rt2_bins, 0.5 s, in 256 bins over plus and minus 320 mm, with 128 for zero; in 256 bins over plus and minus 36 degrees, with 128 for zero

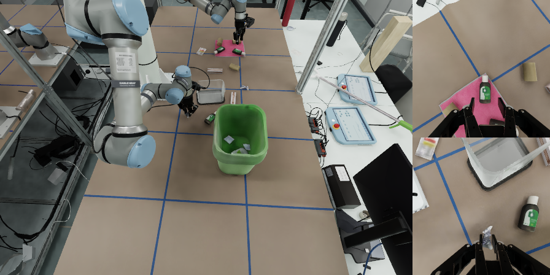R 264 -286 49, 0 0 -100, 92 -40 0, 27. L 590 404 105, 9 -6 -99, -53 -85 0, 61. Camera 425 -1125 1021, -4 57 -82, 100 5 -1

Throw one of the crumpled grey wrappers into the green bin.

0 149 116 154 120 125 69 231 128 128 128 128 128 128 79
